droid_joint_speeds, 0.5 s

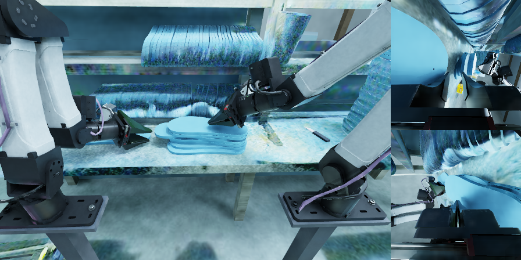R joints 30 80 26 21 -20 60, 255 -62 95, 52 69 -51, -5 -57 -82, 0. L joints -5 107 9 71 42 -60, 265 153 36, 61 -72 -34, 6 -38 92, 33. Camera -261 11 407, 83 -3 -56, -3 -100 1

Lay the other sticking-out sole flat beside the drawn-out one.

[0.00, 0.00, 0.00, 0.00, 0.00, 0.00, 1.00, 0.00, 0.02, -0.01, 0.04, 0.00, 0.00, 0.62]
